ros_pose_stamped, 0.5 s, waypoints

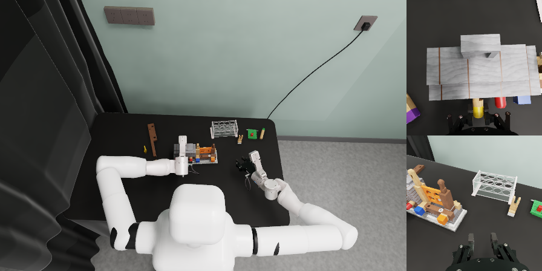R 451 -227 141, 79 45 -42, 50 -87 0, 29. L 457 84 65, 49 2 -87, 8 -100 2, 18. Camera -137 -11 1309, 53 0 -85, 3 -100 3
right_pose: {position: {x: 0.4511, y: -0.2273, z: 0.1408}, orientation: {x: -0.814, y: -0.216, z: -0.520, w: 0.139}}
right_gripper: {position: 0.0290}
left_pose: {position: {x: 0.4571, y: 0.0837, z: 0.0646}, orientation: {x: -0.966, y: -0.040, z: -0.254, w: 0.001}}
left_gripper: {position: 0.0178}

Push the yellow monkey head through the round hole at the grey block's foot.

right_gripper: {position: 0.0300}
left_pose: {position: {x: 0.4710, y: 0.0842, z: 0.0668}, orientation: {x: -0.965, y: -0.042, z: -0.258, w: 0.001}}
left_gripper: {position: 0.0156}
